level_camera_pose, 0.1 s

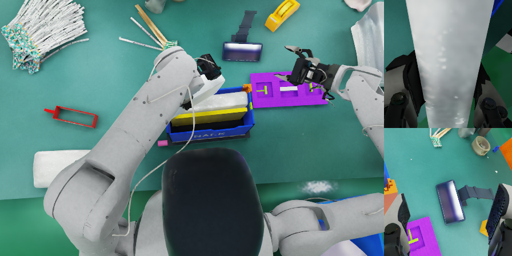R 281 936 363, -81 38 44, 29 -40 87, 85. L -32 884 232, -1 100 6, 52 6 -85, 47. Camera 1279, 0 99 16, 100 0 0
R570734341419538544529460587085 L492721308499600506552506415047

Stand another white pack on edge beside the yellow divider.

R570734341419538544529460587084 L501721305504600502538501408025
